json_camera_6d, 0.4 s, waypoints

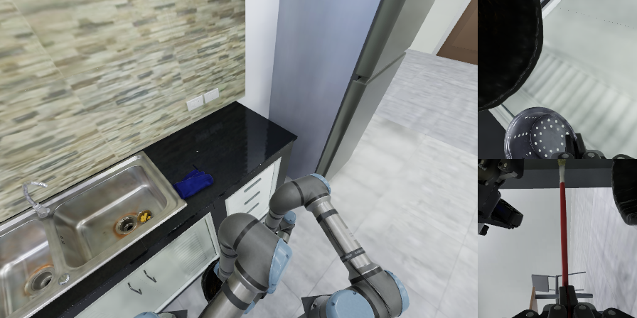R 178 607 1144, -46 66 -59, 4 68 73, 5. L -84 569 1104, -71 11 70, -69 -28 -66, 6. Camera 872, -3 -68 -73
{"right": {"position": [0.178, 0.607, 1.144], "rotation": [-0.888, -0.312, 0.338, 0.038, 0.683, 0.730], "gripper": 0.005}, "left": {"position": [-0.084, 0.569, 1.104], "rotation": [-0.125, 0.953, -0.275, -0.693, -0.282, -0.663], "gripper": 0.006}}

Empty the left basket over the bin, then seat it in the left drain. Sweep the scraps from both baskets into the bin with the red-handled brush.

{"right": {"position": [0.178, 0.607, 1.144], "rotation": [-0.888, -0.312, 0.338, 0.038, 0.683, 0.730], "gripper": 0.000}, "left": {"position": [-0.102, 0.441, 1.043], "rotation": [-0.045, 0.942, -0.331, -0.702, -0.266, -0.660], "gripper": 0.000}}
